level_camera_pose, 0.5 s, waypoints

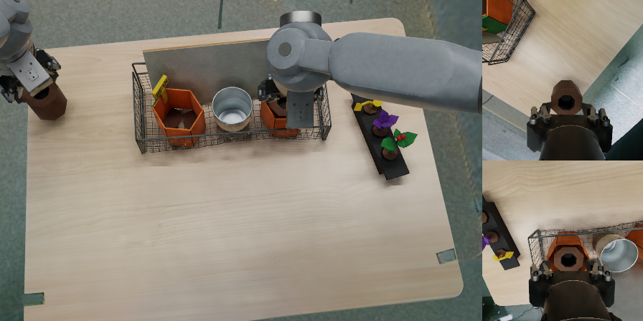R 88 989 466, 0 97 23, -100 0 1, 69. L -379 981 483, -11 98 13, -76 0 -65, 64. Camera 1077, 0 94 33, 100 0 0
R522747366500597523400500501069 L405745371489598513424500435064

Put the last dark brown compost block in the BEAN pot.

R526732362498595531400499498064 L419728367494599509416499446040
